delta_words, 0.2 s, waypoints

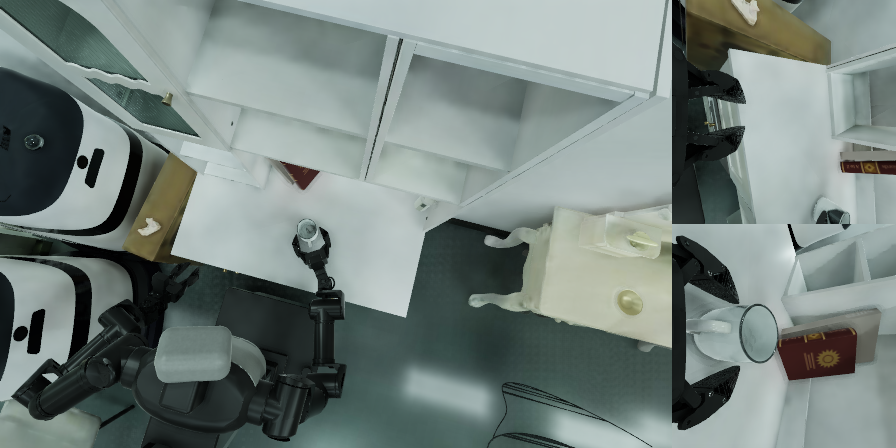R -120 1491 217, -29 33 90, 95 0 31, 92. L -568 1467 65, 31 69 65, 91 -1 -42, 35. Camera 1533, 0 99 16, 100 0 0

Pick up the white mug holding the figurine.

R left 1 down 2 away 3 ccw 1 close 26 L right 8 up 19 near 5 tipaway 2 cw 4 tipright 1 open 17
